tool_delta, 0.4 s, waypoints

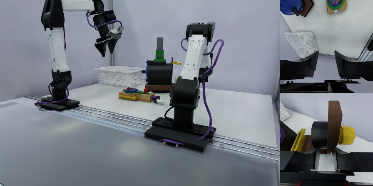R 341 206 1188, 3 22 98, 100 0 -3, 38. L -180 44 1151, 35 94 6, -59 27 -76, 61. Camera 284, 0 23 97, 100 0 0

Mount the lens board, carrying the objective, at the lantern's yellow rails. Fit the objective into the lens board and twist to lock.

R489485503511498498501 L500500500500500500501
